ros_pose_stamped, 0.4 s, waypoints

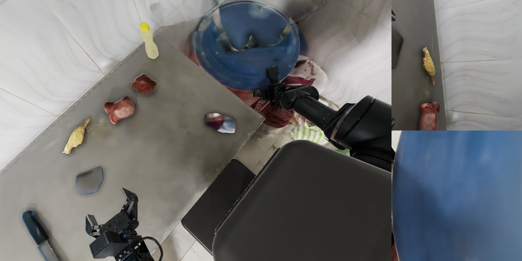R 249 -560 -235, 43 -28 -86, -57 -82 -1, 70. L 360 234 149, 95 -14 -28, -15 -99 -2, 107. Camera 192 28 763, 17 -19 -97, -75 -67 0
right_pose: {position: {x: 0.2487, y: -0.5600, z: -0.2351}, orientation: {x: 0.919, y: -0.290, z: 0.256, w: 0.074}}
right_gripper: {position: 0.0699}
left_pose: {position: {x: 0.3601, y: 0.2338, z: 0.1493}, orientation: {x: 0.796, y: -0.068, z: 0.600, w: 0.037}}
left_gripper: {position: 0.1066}

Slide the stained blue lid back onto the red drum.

right_pose: {position: {x: 0.2575, y: -0.5650, z: -0.2326}, orientation: {x: 0.918, y: -0.289, z: 0.262, w: 0.074}}
right_gripper: {position: 0.0691}
